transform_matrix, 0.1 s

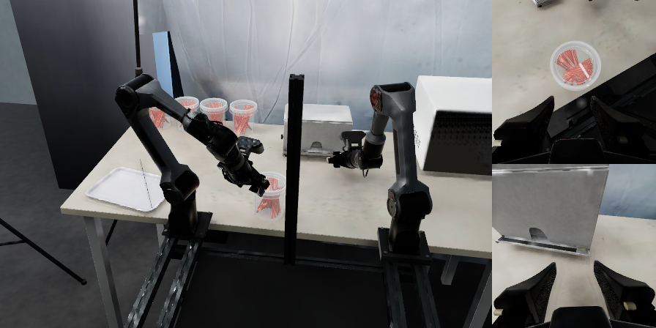R 421 -162 46, 84 25 -48, 29 -96 0, 65. L 55 115 138, 44 -25 -86, -50 -87 0, 65. Camera -966 -34 836, 85 14 -52, 16 -99 0
right matrix: 0.463 0.290 0.838 0.421 0.139 -0.957 0.254 -0.162 0.875 -0.001 -0.483 0.046; gripper: 0.065
left matrix: 0.747 -0.498 0.440 0.055 -0.430 -0.867 -0.252 0.115 0.507 0.000 -0.862 0.138; gripper: 0.065

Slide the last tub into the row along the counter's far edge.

right matrix: 0.464 0.290 0.837 0.421 0.140 -0.957 0.254 -0.162 0.875 -0.001 -0.485 0.046; gripper: 0.064
left matrix: 0.749 -0.502 0.433 0.059 -0.431 -0.865 -0.257 0.108 0.503 0.005 -0.864 0.094; gripper: 0.064
